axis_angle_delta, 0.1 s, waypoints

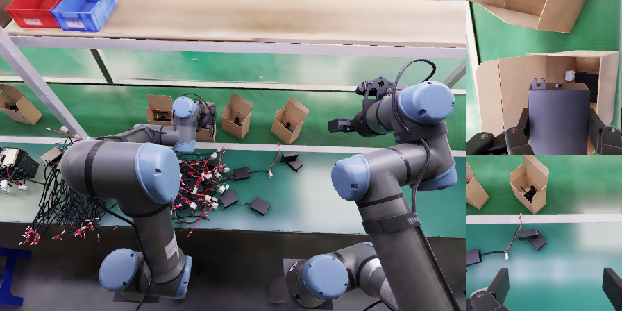R 375 -362 442, 49 1 -87, 0 -100 -1, 88. L 658 138 154, 57 -5 -82, -82 6 -57, 54. Camera -91 -30 1015, 54 1 -84, 3 -100 1

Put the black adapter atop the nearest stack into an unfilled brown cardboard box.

left position: 0.3 0.0 -0.7; rotation: 0.07 -0.56 -0.83 0.3; gripper: 1.3
